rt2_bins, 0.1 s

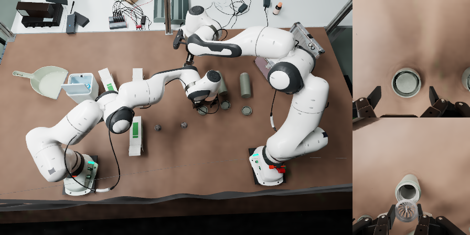R 551 -120 206, 0 1 -100, 94 -35 0, 42. L 320 -196 48, 0 1 -100, 15 -99 -1, 85. Camera -217 7 1226, 38 -2 -93, -5 -100 1

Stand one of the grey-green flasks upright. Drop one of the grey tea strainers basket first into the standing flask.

0 129 131 122 128 128 128 252 128 129 119 128 128 128 15
